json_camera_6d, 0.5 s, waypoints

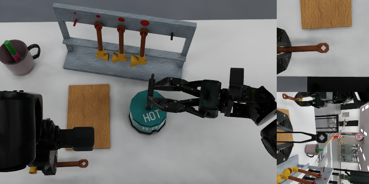R 38 3 744, -97 -11 22, 19 -89 41, 25. L -231 197 796, -5 49 87, 6 87 -48, 13. Camera 865, 3 -41 -91
{"right": {"position": [0.038, 0.003, 0.744], "rotation": [-0.151, -0.443, -0.884, 0.192, -0.890, 0.413], "gripper": 0.025}, "left": {"position": [-0.231, 0.197, 0.796], "rotation": [0.997, -0.030, 0.074, 0.062, 0.874, -0.482], "gripper": 0.013}}

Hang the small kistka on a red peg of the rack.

{"right": {"position": [0.038, 0.004, 0.747], "rotation": [-0.151, -0.442, -0.884, 0.192, -0.891, 0.412], "gripper": 0.012}, "left": {"position": [-0.231, 0.194, 0.795], "rotation": [0.997, -0.028, 0.072, 0.059, 0.878, -0.475], "gripper": 0.000}}
